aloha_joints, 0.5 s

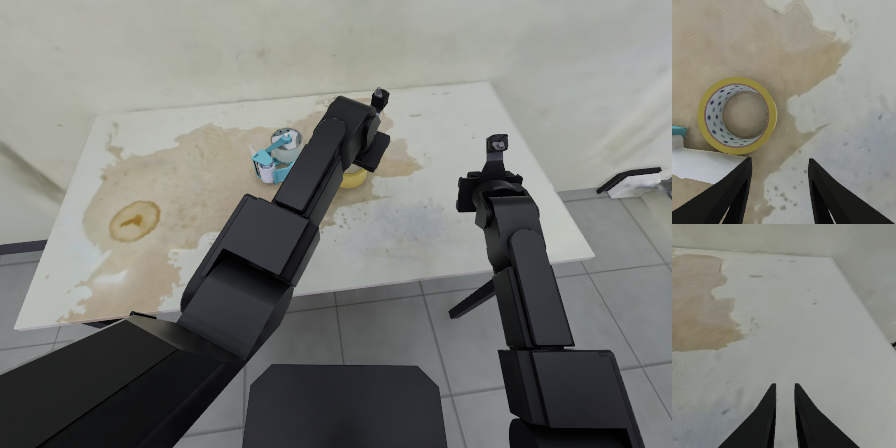R joints -5 6 1 -93 1 -2 40, 602 -249 124, 85 -9 -53, -3 -99 13, 13. L joints 34 9 -23 65 6 -4 -75, 651 -28 122, 35 -19 -92, -49 -87 0, 43. Torso joints 40. Base. Camera 218 26 604, 50 1 -87, 1 -100 0
[0.586, 0.160, -0.404, 1.127, 0.109, -0.067, -1.315, 0.43, -0.090, 0.112, 0.022, -1.623, 0.024, -0.035, 0.705, 0.13, 0.040, 0.000, 0.000, 0.000]

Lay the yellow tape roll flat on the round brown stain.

[0.586, 0.160, -0.404, 1.128, 0.109, -0.067, -1.315, 0.43, -0.090, 0.112, 0.022, -1.623, 0.024, -0.035, 0.705, 0.14, 0.040, 0.022, -0.009, -0.007]
